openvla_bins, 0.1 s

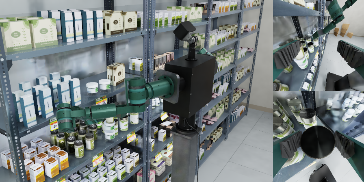R -18 145 2214, -29 37 89, 92 -14 36, 66. L -107 114 1815, 31 -9 95, 95 11 -30, 80. Camera 1041, 0 -94 -34

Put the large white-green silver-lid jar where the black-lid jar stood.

127 129 131 128 128 128 169 128 128 128 128 128 128 254
